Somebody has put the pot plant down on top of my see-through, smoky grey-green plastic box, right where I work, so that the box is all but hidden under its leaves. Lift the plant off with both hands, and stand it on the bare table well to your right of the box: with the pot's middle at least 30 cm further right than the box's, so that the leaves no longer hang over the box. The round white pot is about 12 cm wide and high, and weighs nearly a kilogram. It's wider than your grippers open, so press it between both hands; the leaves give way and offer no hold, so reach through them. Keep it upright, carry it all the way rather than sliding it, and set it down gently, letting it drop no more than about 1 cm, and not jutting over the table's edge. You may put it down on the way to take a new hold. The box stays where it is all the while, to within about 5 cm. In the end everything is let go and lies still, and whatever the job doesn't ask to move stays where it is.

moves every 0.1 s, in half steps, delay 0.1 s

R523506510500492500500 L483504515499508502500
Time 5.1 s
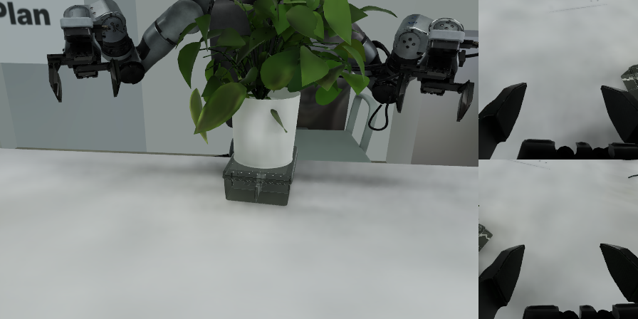C521 R437537418526562426404506471082e438531482 L576540407464560428409495542082e582537468

R545512520502484501500 L466508532498514503500
R569516528500474503500 L452508544494522501500
R578516529499470504500 L446506547492524501500
R575516527499470504500 L449506544492524501500
R575514527499468504500e509498532 L447506543492526501500e480506555
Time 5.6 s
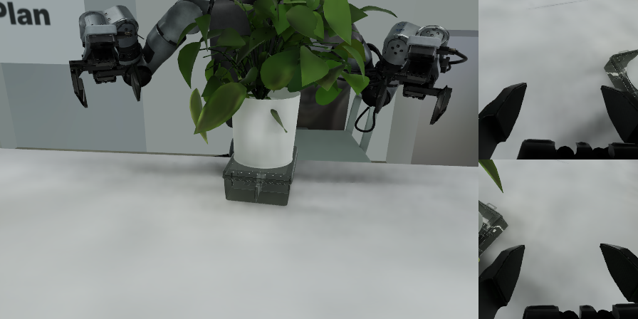C521 R448541422535562430409505460082e440533486 L568543415453557433415492552082e578541474

R579516528499466504500e507494533 L446506544491530498500e481500558
R569512525499470502500 L451504538492526501500
R570512521498468503500 L449502534490528503500
R573518523500464503500 L446508537490530503500
R564512519500468500500 L457508530493526502500e487488543
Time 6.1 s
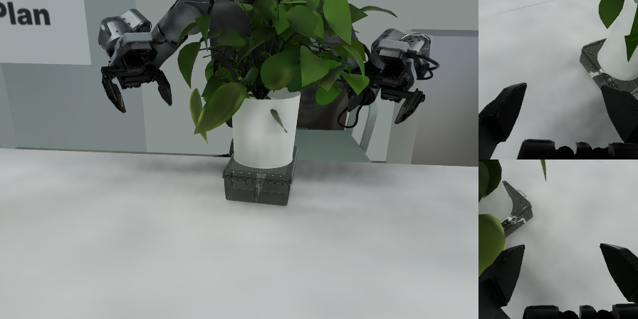C521 R461544428546564439419502441082e441531492 L557545424441554440426493567082e573542485

R566506515497468498500 L454508528493528502500e493482542
R569510515497464500500 L448506528493532502500
R578514519500456500500 L441510528492536507500
R572512515500458497500 L445510526492536507500
R550510513501470498500 L461508518495526504500e507480520
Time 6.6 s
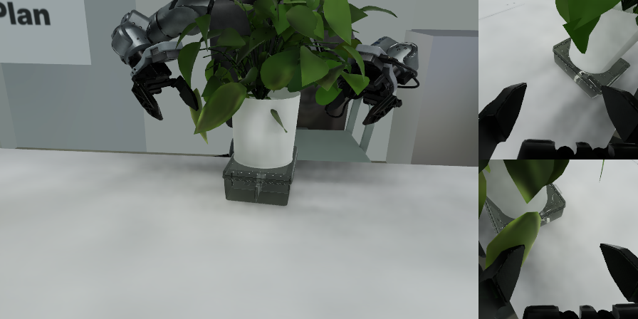C521 R475547431560565454438501422082e436522494 L547547430427549452443495582082e571540492

R540510510502474501500 L469508514496522502500e515476517
R532510507500476503500e483480472 L469506511496524505500
R532510507500476503500e483476469 L468504509495522506500
R522508507503484500500 L480504507496516505500
R520504503502486497500 L484504505496514502500e522480501
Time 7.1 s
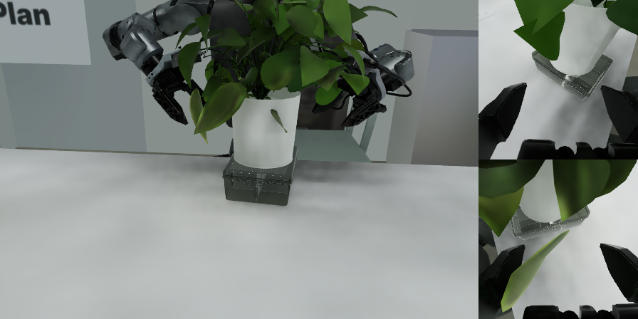C521 R483549433566567466455500411082e433519487 L541548432419546464458497591082e573537493

R517504501501486498500 L483504502498514503500e526476499
R516506502502484501500 L479502504499514504500
R515506504502484501500e491482476 L482500501498512506500
R509506502502488501500e492480481 L486500502498510503500
R510504500503488500500 L489500502498510503500e515488494
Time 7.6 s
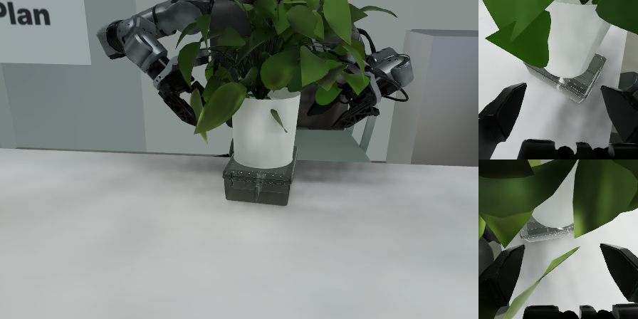C521 R487550433569567474465500406082e431517483 L538549433416545471467498594082e576535492

R514502498501488498500 L487502500498512503500e517486491
R510502500501490498500 L489500502498510503500
R505504504 L492498501
L496498502
Re498490496 L496498502
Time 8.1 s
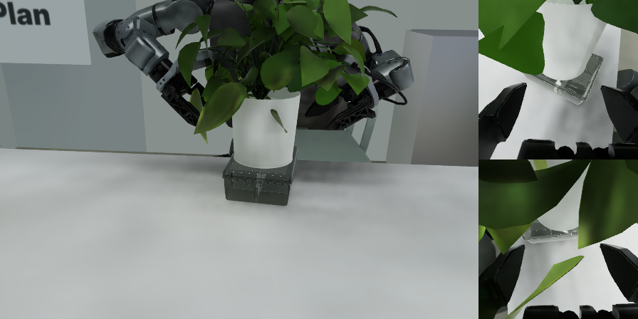C521 R489551433572567479471502404082e431516479 L536550433414544476472499596082e578533490

Re498490496 L496498502
L499498502
hold
hold
hold
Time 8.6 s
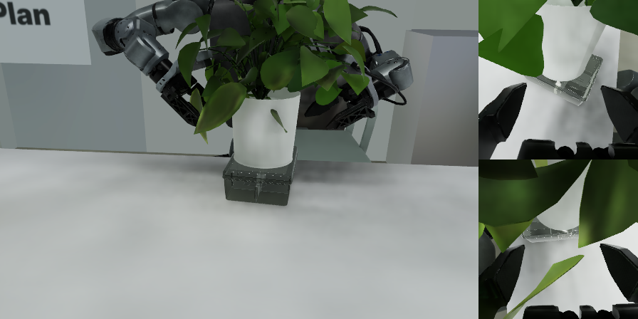C521 R488551433571567479471501404082e430515479 L536550433413544476473499596082e579533490

hold
R515496494 L486496495
R530494487 L471492488
R545496487 L454492485
R549502495506500502500 L451494485
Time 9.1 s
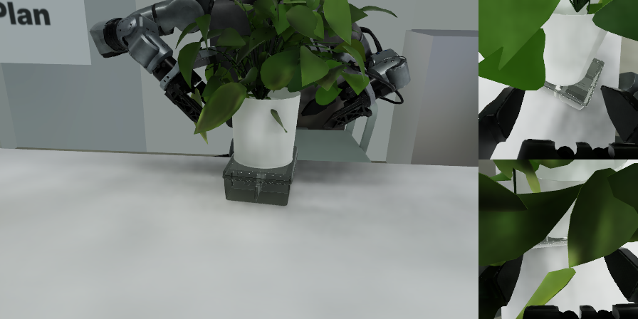C521 R492549430572566478471499404082e431516475 L533549431414544475472500596082e579534489

R537506501508500503500 L462498491
R529510502508500503500 L466502495
R523508500505500504500e511504463 L471502495e514494475
R521504499e509500469 L474502495e515492477
R517506501 L477500500
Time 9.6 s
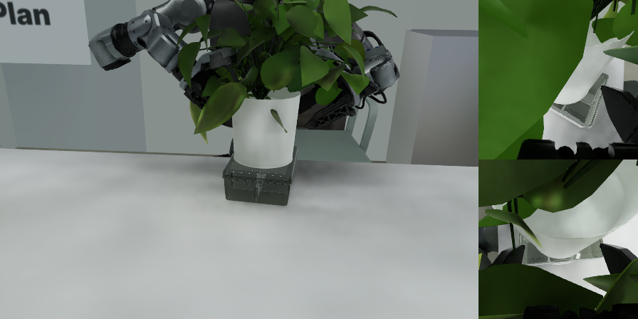C521 R500548429572566479472500404082e434521463 L526548429414544475472500596082e581536482

R516506502 L480498500
R514504501 L483500502
R515502504 L483502502
R516500505 L485502503e511490488
R520498507 L482500507e513486490
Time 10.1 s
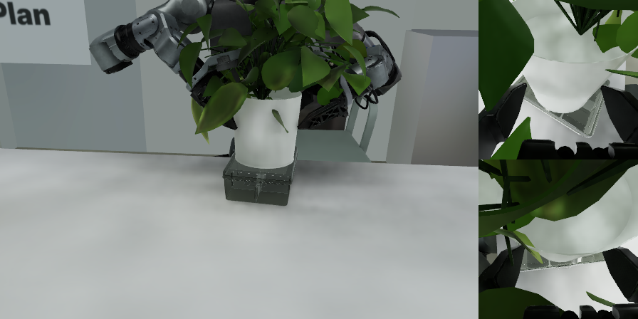C521 R502550428570568478470500404082e435522459 L523549428414544474471500596082e582535480

R521496509e504496485 L480498510
R520496510501496496500e502496491 L482496511502504504500
R522494511502496491500 L483496512504504505500
R520494510503496490500 L485496513502506504500
R520492510503494490500 L486496512502506504500
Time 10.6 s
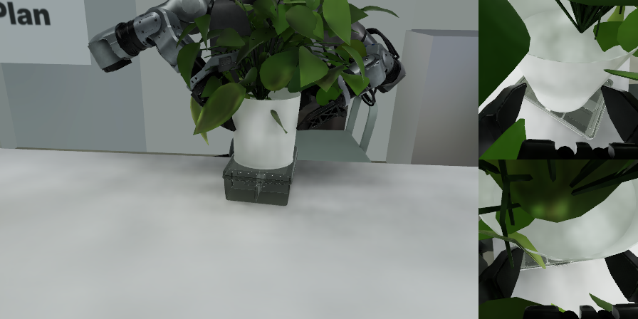C521 R502550428567571477469498405082e435521457 L522549427415546473469501595082e583533479

R520492510502494491500 L486496512501506506500
R520492510502494491500 L486496512502506504500
R520492510502494491500 L486496512502506504500
R520492510502494491500 L486496512502506504500
R520492510502494491500 L486496512502506504500
R520492510502494491500 L486494512502506504500
R520492510502494491500 L486494512502506504500
R520492510502494491500 L486494512501506506500
R520492510502494491500 L486494512501506506500
R522492511502494491500 L486494512501506506500
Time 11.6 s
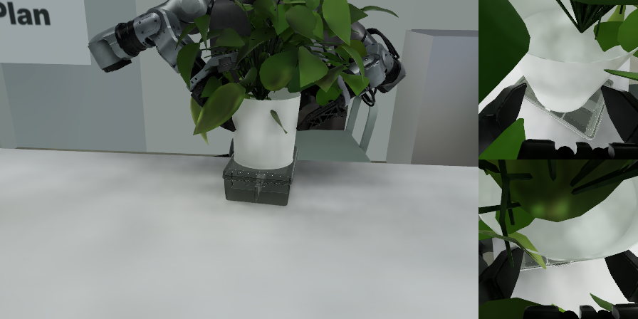C521 R502550428567571477468499405082e435521457 L522549427416546472469500595082e584533478

R524488511502494491500 L482490511501506506500
R527482511502494491500 L479486511501506506500
R526470509502494491500 L476472512501508506500
R523456510501492488500 L473458512500508507500
R512444504501492486500 L465444506497510510500e533436447
R504434495497494485500 L454432498495510514500
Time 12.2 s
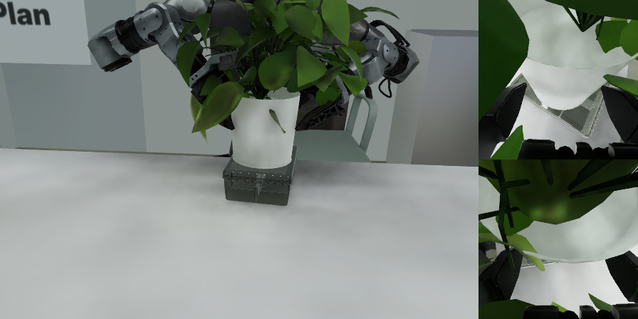C521 R501549428565573478467501405082e436519455 L521549428418551475469497595082e588527474

R500440490495496486500 L452434491492510517500
R505452494495494486500 L460448497493510515500
R511464498498492486500 L468462503496508515500
R512466497497492485500 L472464501495508514500
R515464497494492485500 L476466499495508514500
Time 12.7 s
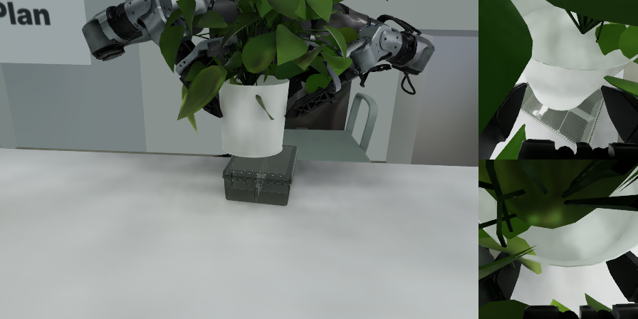C521 R496544427564574478465502406082e433514457 L516543426416550476472498596082e590521464

R515464494492494484500 L477466497493508512500e502484481
R516464492491494486500 L478468496493506512500e502482481
R517464491491494486500 L478468496493506512500
R519466492491494486500 L481470495495504514500
R522468491491492486500e498490499 L484472498493504512500
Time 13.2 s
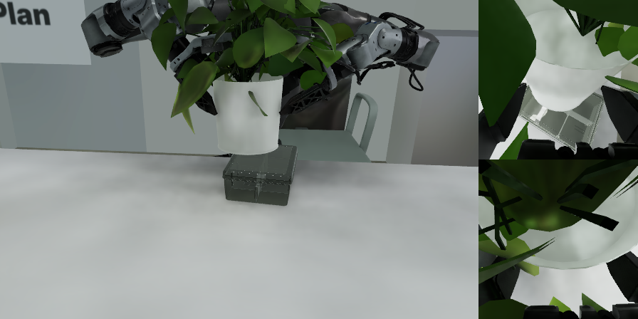C521 R494543427564574478465503406082e432513459 L514541426416549478474497596082e591518461

R523470493491492486500e498492499 L487472497493504512500
R526472492490492487500 L487472497492504511500
R525474494491494486500 L487474497493504510500
R525474494490494487500 L487474497493504510500
R525472494491494486500 L486474499493504510500
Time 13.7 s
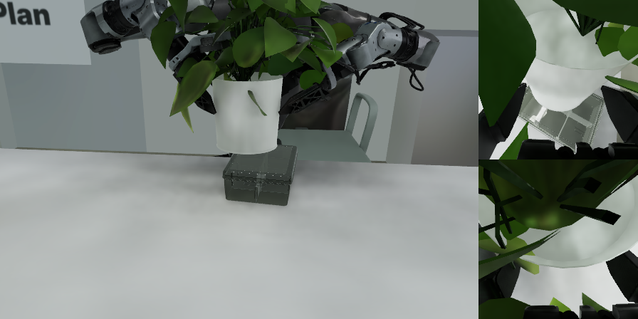C521 R494542427564574479465503406082e432512459 L514541426415549478473497596082e591518460

R525470494490492487500 L487472497492504511500
R525472494490492487500 L486472499492506511500
R525472494490492487500 L487472497492506511500
R525472494490492487500 L488474499492504511500
R526472495490492487500 L487474500492504511500
R526472495490492487500 L486472499492504511500
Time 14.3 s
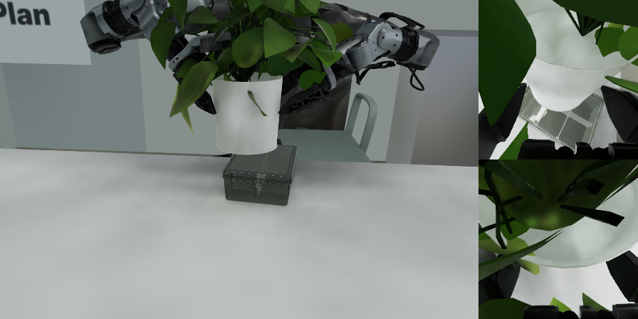C521 R494542427564574479465503406082e432512460 L514541426415548478473496596082e591518460

R525472494490494487500 L487472497490506510500
R525472494491494486500 L486472499493506510500
R525472497493492487500 L487474500493506510500
R526472495493492487500 L487474500493506510500
R525472497493492487500 L487474500493504512500
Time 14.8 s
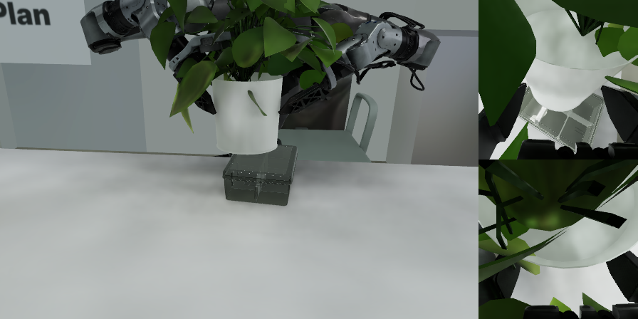C521 R494542426564574478465503406082e432512460 L514541425415549478473497596082e591518460

R525474497493494487500 L487474500492506511500
R525472497491494486500 L487474500492506511500
R525472494491494486500 L487472497490506510500
R525472494491492486500 L487472497492504511500
R525472494491492486500 L487472497492504511500
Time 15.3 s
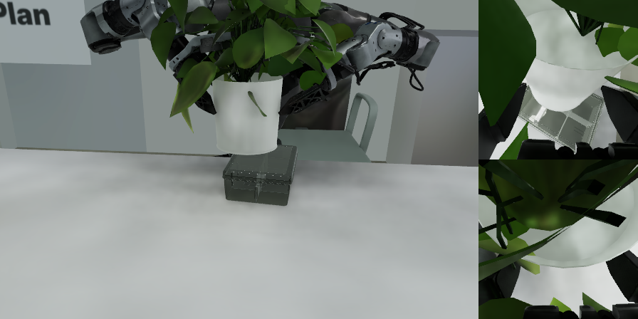C521 R494542427564574478465503406082e432511459 L514541426415548478473496596082e591518460

R525472494490492487500 L487472497492504511500
R525472494491494486500 L486472499493506510500
R525472494491494486500 L486472499493506510500
R525472494491492486500 L486472499493506510500
R525472497493492487500 L487474500493504512500
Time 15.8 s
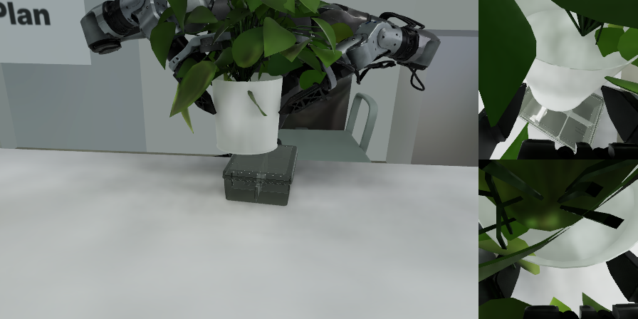C521 R494542426564574478465503406082e432511460 L514541425416549478473497596082e590518460

R526472495490492487500 L487474500492504511500
R514472491491494488500 L474472495492506511500
R505472484491496488500 L461470488490508510500
R484472478491498488500 L439470481493510512500
R471472475491498488500 L425476480499510514500
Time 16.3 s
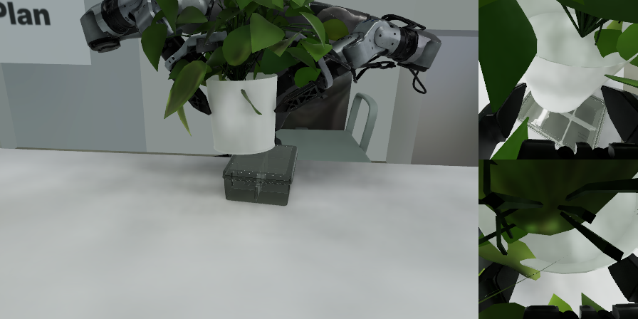C521 R491542425563574477463503407082e431510462 L511540424415549478475500597082e589519455

R458468473488498489500 L415478480499512514500
R455466473486496489500 L412482480500510513500
R463462472484494488500 L418478483497510513500
R462462474483494489500 L417478484499510512500
R458462476482494491500 L413476486496510512500
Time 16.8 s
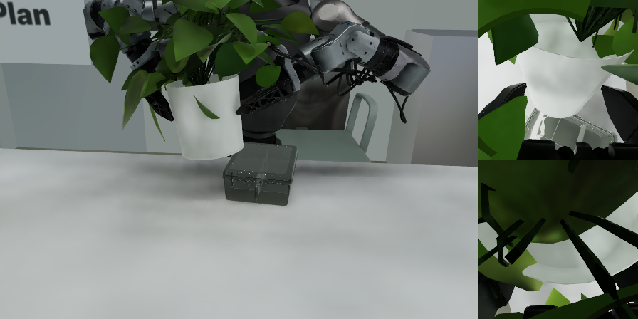C521 R476544422560576476455507411082e429507472 L496540420413546484481498598082e576527438

R451462478482494494500 L406476488496512512500
R449462481482492494500 L403474492495512514500
R447464484482492494500 L401472495495512514500
R447466487482492494500 L403474499495512514500
R444470490482492494500 L400474502493512515500
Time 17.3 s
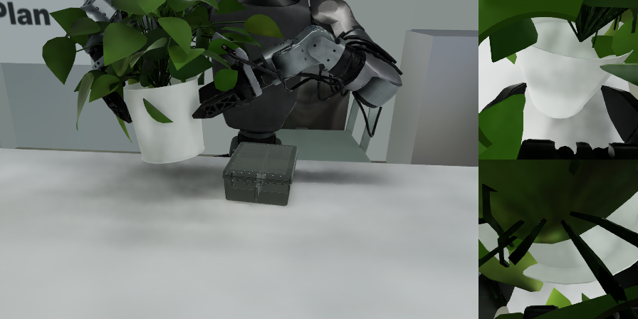C521 R460545421557577472449507415082e429507479 L479541417411545489487497599082e560530428

R445472493482492497500 L401476505495512516500
R444476498485492496500 L401476508493512515500
R444480500485492496500 L402480510493512515500
R445486503485492496500 L399482514493514515500
R445490506487492497500e500494500 L402486516493514515500
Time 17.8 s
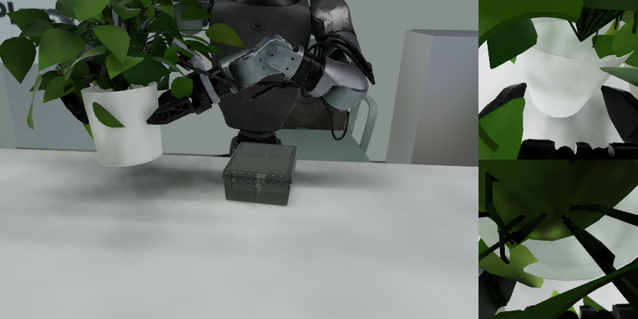C521 R442547422554577467443505418082e429509482 L461544417410543495492496600082e545531426

R450498507488492499500e498492496 L405492518493514515500e423500515
R453508509490492497500 L409496521492514514500e426502521
R470508507492492494500 L425486519491512516500
R482514504491490496500 L437492517491510516500
R488524503492488497500e501510483 L442500516491508518500
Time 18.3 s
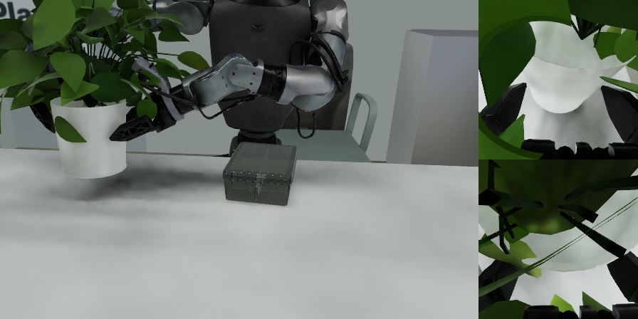C521 R427552426551578463439503421082e430510482 L446551419410543500498495600082e532533430

R496532505495488496500e501510483 L451506518492508517500
R507528500494486495500 L461500515491508516500
R515522497492488494500 L472490511489508514500
R514520498494488495500 L473480509489506517500
R511516498495488496500 L477478510489506517500
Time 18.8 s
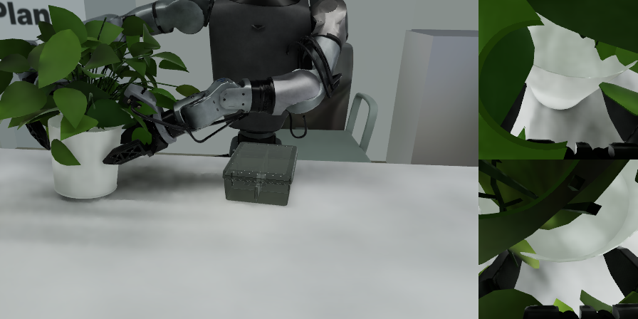C521 R424560427551577462439502421082e430513479 L443562420409542501499495600082e528535433

R513516500498488496500 L482484511492506514500
R516510502498488496500e498500489 L483484512493508510500
R514506505500488497500e497494490 L486488512492508507500
R514504505499490494500 L487492513494508505500
R512506504499490494500 L490496513494506505500
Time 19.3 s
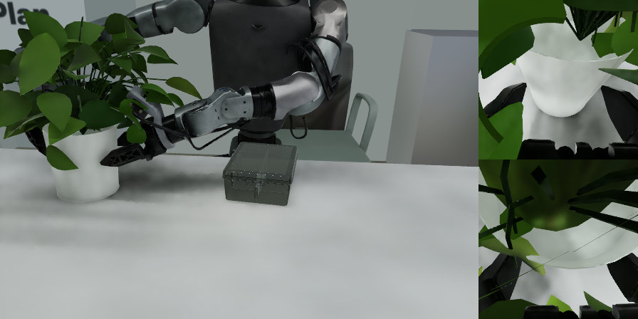C521 R423563426551577462441499419082e430515477 L442562420407536500499496600082e528537434

R512504504500492493500 L492496511493506502500
R511506506501492496500 L494500511494506501500
R507506508502494497500 L497504510496506499500
R504508508502494497500 L497504510497506500500
R504508508502496497500 L498502509496506499500
